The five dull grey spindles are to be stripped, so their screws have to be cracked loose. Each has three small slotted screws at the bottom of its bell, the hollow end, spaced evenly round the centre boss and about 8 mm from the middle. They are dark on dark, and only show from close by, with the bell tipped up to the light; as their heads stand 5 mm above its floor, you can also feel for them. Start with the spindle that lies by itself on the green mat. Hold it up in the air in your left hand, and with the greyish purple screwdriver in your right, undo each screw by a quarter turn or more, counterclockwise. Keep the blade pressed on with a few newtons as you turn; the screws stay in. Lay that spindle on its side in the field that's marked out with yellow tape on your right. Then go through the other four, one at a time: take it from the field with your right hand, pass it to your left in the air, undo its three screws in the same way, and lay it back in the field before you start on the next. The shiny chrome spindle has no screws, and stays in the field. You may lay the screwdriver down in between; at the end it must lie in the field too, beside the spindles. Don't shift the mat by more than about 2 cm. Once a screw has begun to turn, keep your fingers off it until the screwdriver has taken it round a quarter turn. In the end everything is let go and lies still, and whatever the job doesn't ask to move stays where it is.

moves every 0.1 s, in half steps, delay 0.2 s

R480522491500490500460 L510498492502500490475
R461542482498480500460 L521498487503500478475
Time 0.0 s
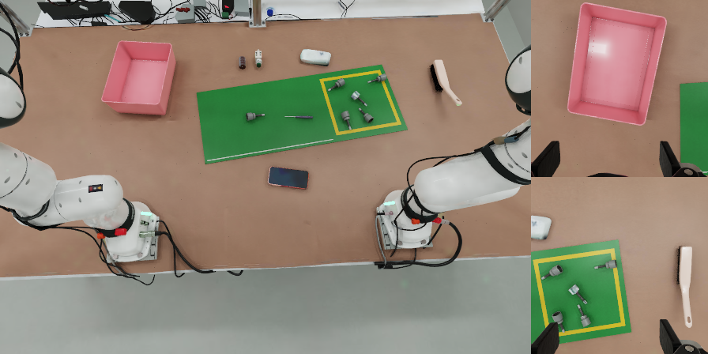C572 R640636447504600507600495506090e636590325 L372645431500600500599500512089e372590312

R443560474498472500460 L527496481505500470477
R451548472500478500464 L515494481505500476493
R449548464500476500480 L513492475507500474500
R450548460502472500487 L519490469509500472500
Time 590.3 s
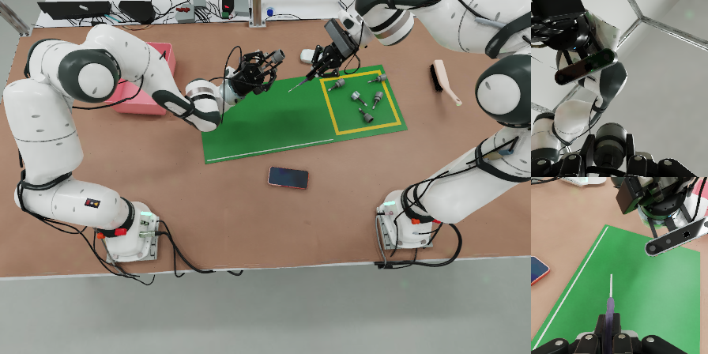C572 R542696406431566470452488587010e621592327 L514664402574434513444449565032e395620350

R497556524486488511491 L504480500528474505490
R495562522483486513491 L504480500532470505490
R497548522488488511491 L504480502526476503490
R497554524486488511491 L504480500526474503490
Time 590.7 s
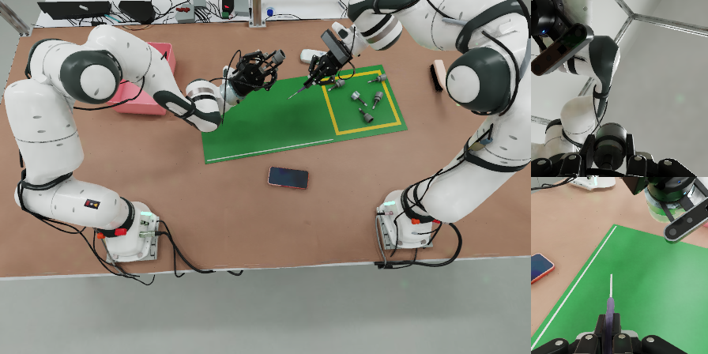C572 R541708406430561462448493585010e615598336 L514664402575435513438440551032e396620350

R495556524485488513491 L504480500528472503490
R495562522483486515491 L504480500530470503490
R497548522485490513491 L504480500524476503490
R499554524486490511491 L504480500526474503490
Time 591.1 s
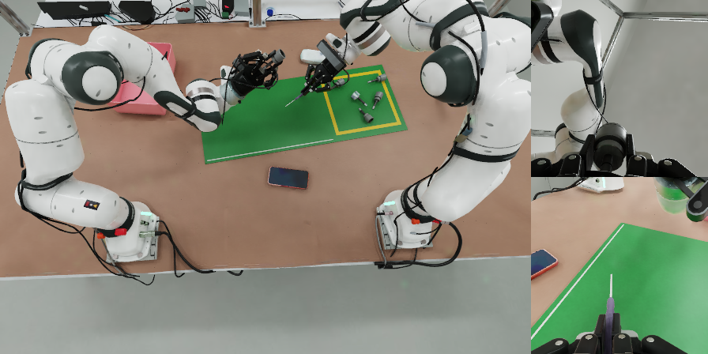C572 R540720407430555455444497583010e610607346 L514664402574434513435433535032e397619349

R499558524488490511491 L504480500530470505490
R497558522487488513491 L504478500534468505490
R499564522490492512491 L504478498540464506490
R501562522494494510491 L504478498542462506490
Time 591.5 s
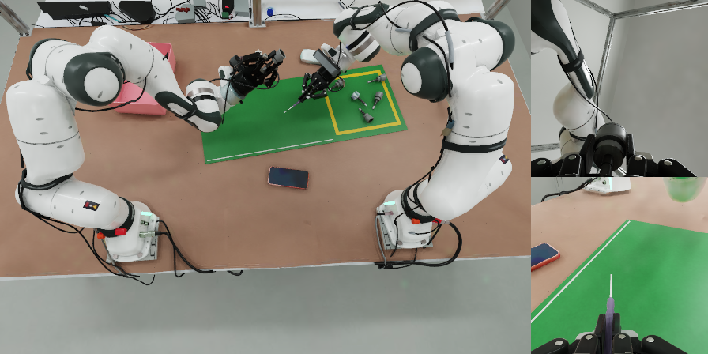C572 R539734407431549447440501580010e606619356 L514664402575435513433427514032e398619349

R503544520496496508491 L504480498534468505490
R503530518498496506491 L506482494520478511490
R503518518500498506491 L508484490507486516490
R503512520500498506491 L511486486501488522490
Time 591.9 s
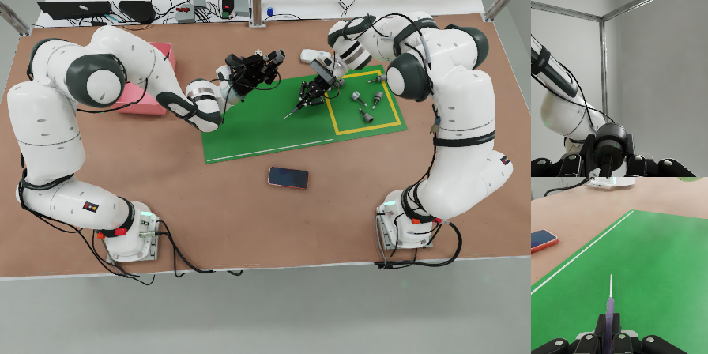C572 R539745407431547445439502579010e604627362 L514664402575435512435424493032e399618348

R503508520500498506491 L509484484499490522490
R505506520500498506491 L507482484499492520490
R505502520500500506491 L505482486499492516490
R505500520500500506491 L502484490500494510490
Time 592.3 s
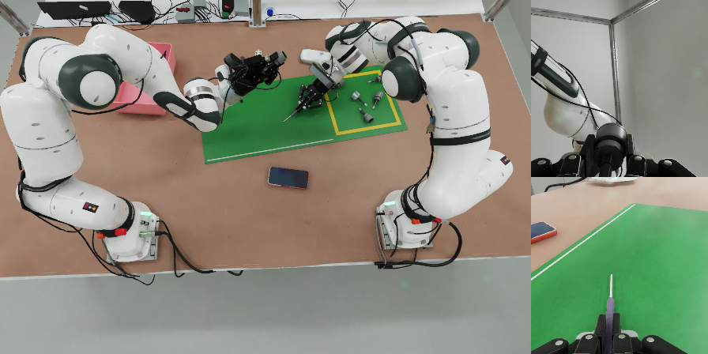C572 R539751407431546444438502578010e603632364 L515664401580442514443419490032e399614344

R505500520e523512517 L500486494498494506490
R505494520e525508515 L502488498498494504490
R507494518 L502488500
R511498518 L504486500
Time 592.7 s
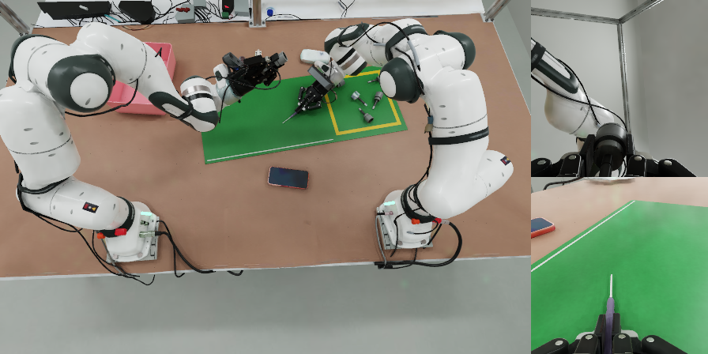C572 R538753407431546444438502579010e603634365 L515664400582445515446417490032e398611341

R513498517 L504484496
R513498517 L502488496
R513498515 L498494498
R513498515
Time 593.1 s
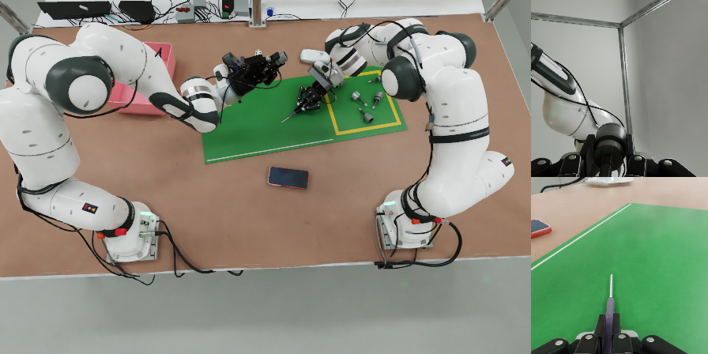C572 R538753408429544445439502579010e605635366 L516663400582445517446416489032e399610340

R513498513 L496504504
R514498509 L500504504
R510498502
R506498498
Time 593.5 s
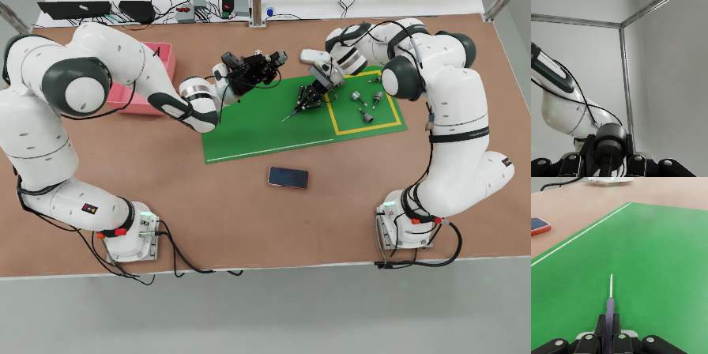C572 R539753410429545445439500579010e606635367 L515662400583446517447416489032e398608338

R502498494
R500498494
R500498494
R498498494
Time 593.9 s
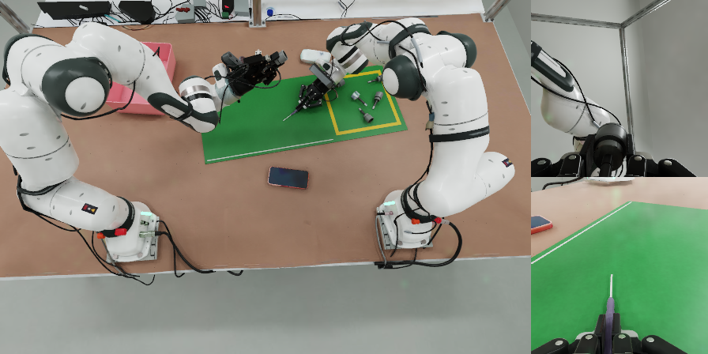C572 R540753410430545445438500579010e606636368 L515662400583446517447416489032e398608338

R498498494
R498498496
R498498496
R498498498
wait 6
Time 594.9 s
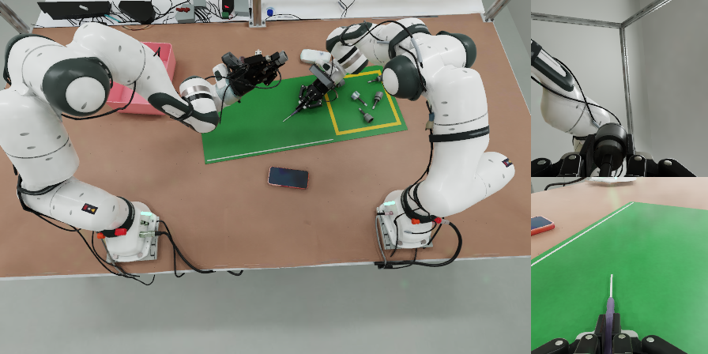C572 R540753410430544444438500578010e606636368 L516663400582446517447416490032e399609338

hold
hold
R500498500500502500525
R500498500500502500525
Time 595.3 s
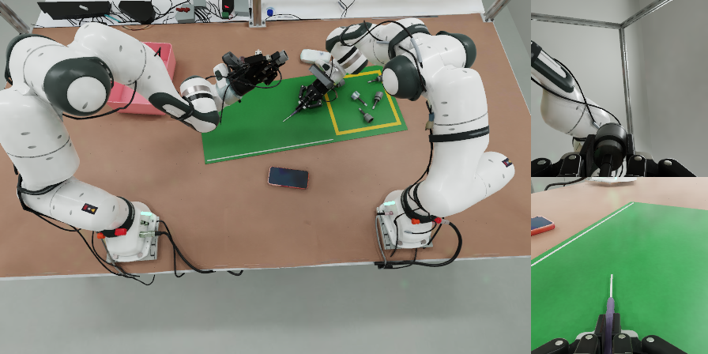C572 R539753410430544444437500578010e606636367 L516663400582446517447416490032e399609339

R500498500500502500525
R500498500500502500513
hold
hold
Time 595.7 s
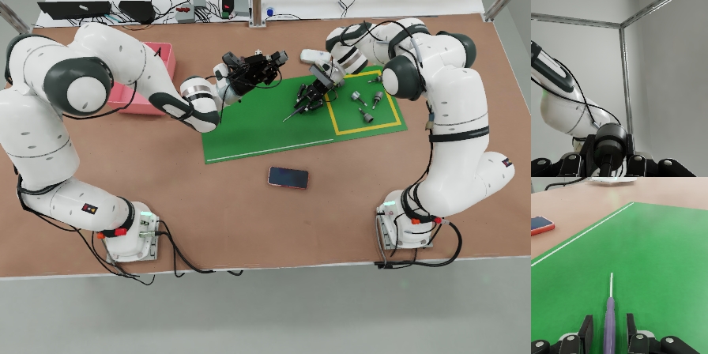C572 R539753409430544444437501578035e606636367 L516663400582446517447416490032e399609339

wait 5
R510450510
R519406519
R519362517500506502526
R518334507498510504526
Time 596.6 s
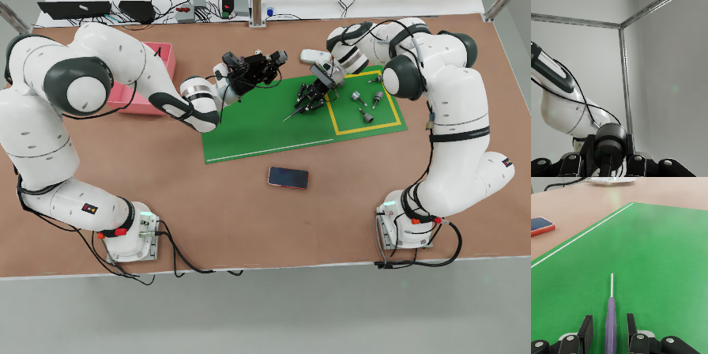C572 R540751410430544444438500579035e607634367 L516662400582446517447416489032e399609339

R506326488496516506524
R497328474494522508511
R491334466494526508500
R490340464494526508500
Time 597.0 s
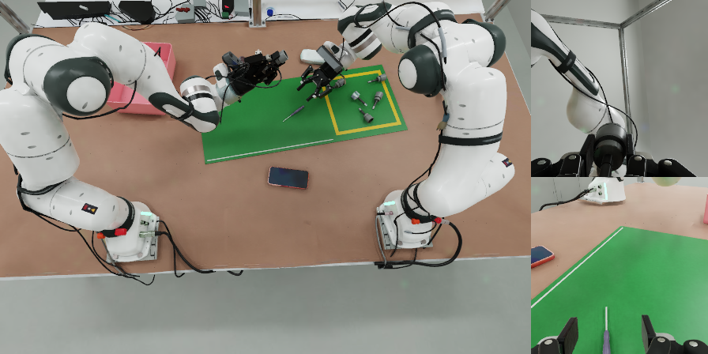C572 R541729413426543449443499582061e611621360 L516662400582446517447416490032e399609339

R487346465494528508500
R485346469496528508500
R485346471496528506500
R485344473496528506500
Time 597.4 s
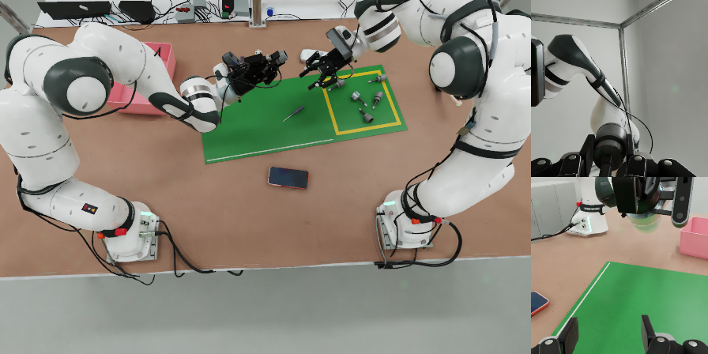C572 R539701409416536459456499590060e618603345 L516662400582446517447416490032e399609339

R475348473496530506500
R467352473496530508500
R451394472498522506500
R443436474498512502500
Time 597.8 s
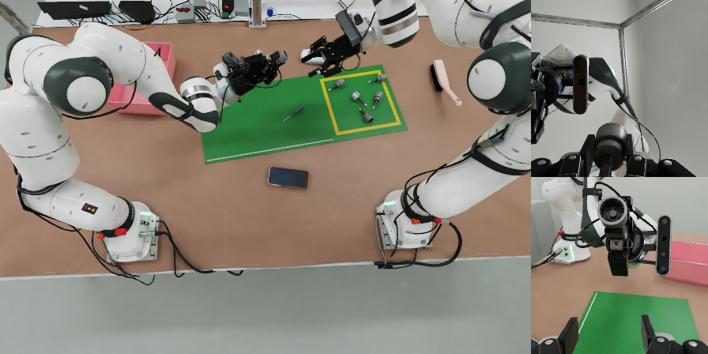C572 R536681406410532470468500595060e624594331 L516662400582446517447416489032e399609339

R441472480
R454494492
R460502502
R464502506
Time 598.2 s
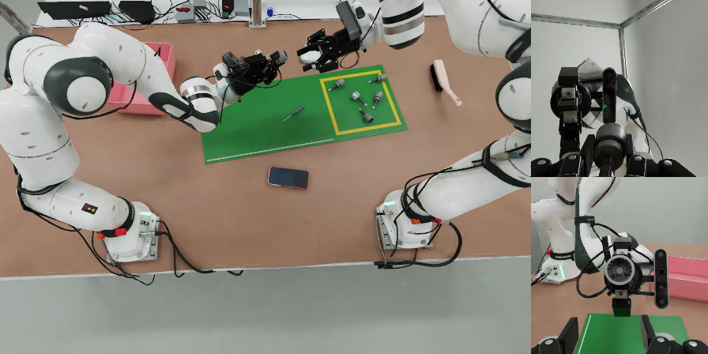C572 R529670401408530476475500597060e628589320 L516663400582446517447416489032e399609339

R464500510
R464500510
R464502510
R465502513
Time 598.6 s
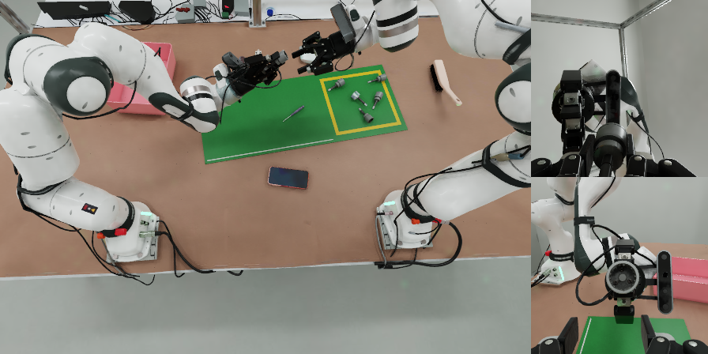C572 R526670399408530476475501597060e627589320 L516663400582446517447416489032e399609339

R465502513
R465502515
R469502515
R473500517
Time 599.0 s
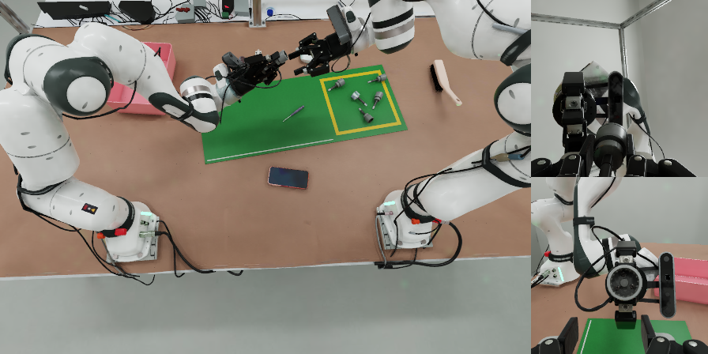C572 R523671398408530476475501597060e626589320 L516663400582446517447416489032e399609339

R477500519
R479498521
R481498521
R481498521
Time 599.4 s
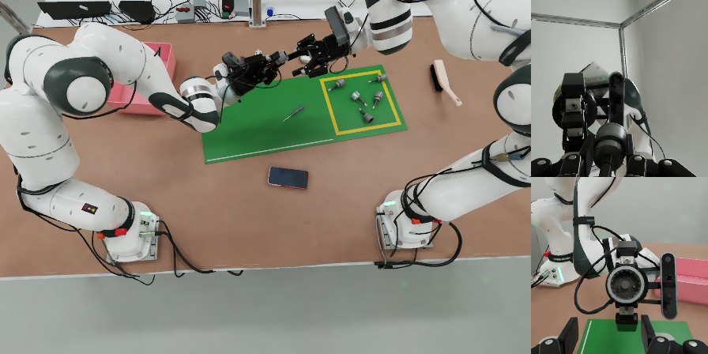C572 R522671398408530476475501597060e626589320 L516663400582446517447416489032e399609339

R481498519
R485500517
R492500512
R498500508
hold
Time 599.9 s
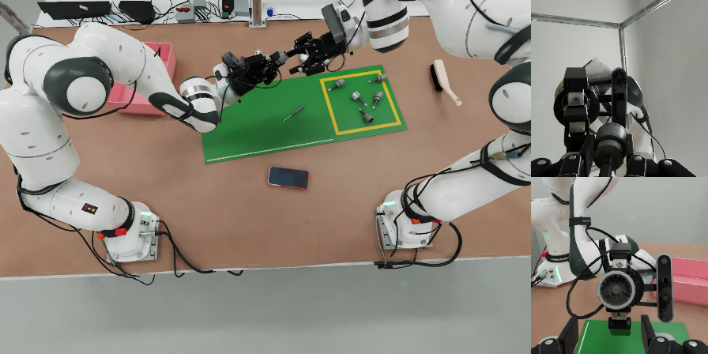C572 R519671400408531476475501597060e625590321 L516663400582446517447416489032e399609339

R504496498
R506496496
R506496496
R506496496
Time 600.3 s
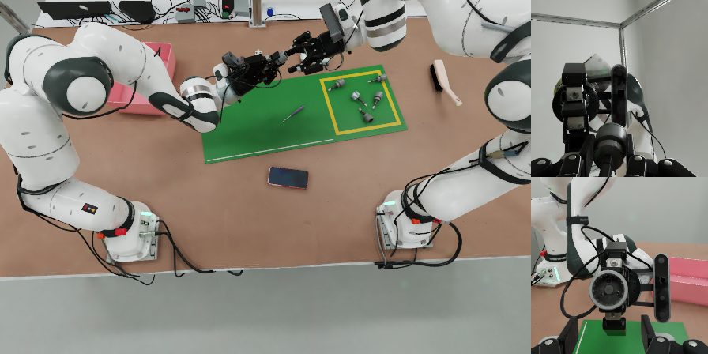C572 R519671401408531476475501597060e624590323 L516663400582446517447416489032e399609339

R504496494
R502496494
R502496492
R502496494
R504496494
R504496494
R504498494
R504500494
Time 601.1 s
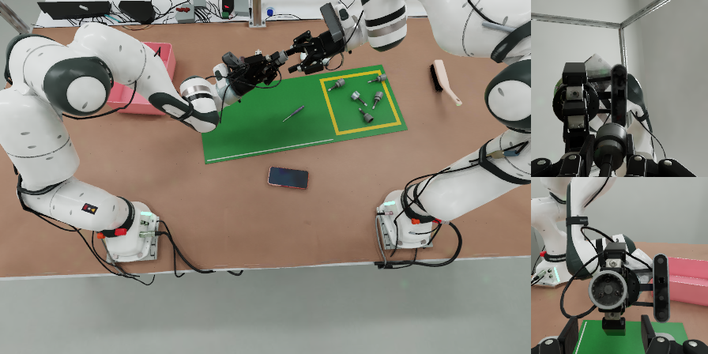C572 R519671401408531476475500597060e624590323 L516663400582446517447416489032e399609339

R504502496
R502502496
hold
hold
